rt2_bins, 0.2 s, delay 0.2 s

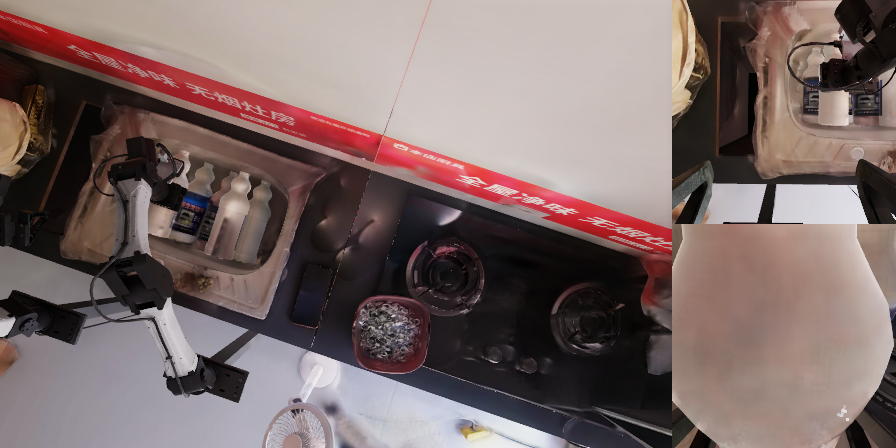R 402 41 -9, -12 11 -99, 1 -99 -12, 76. L 280 177 295, 45 2 -89, 2 -100 -1, 98. Camera 375 -464 1123, 10 3 -99, 32 -95 0

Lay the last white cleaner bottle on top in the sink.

0 128 127 124 127 129 128 19 128 128 128 128 128 128 0
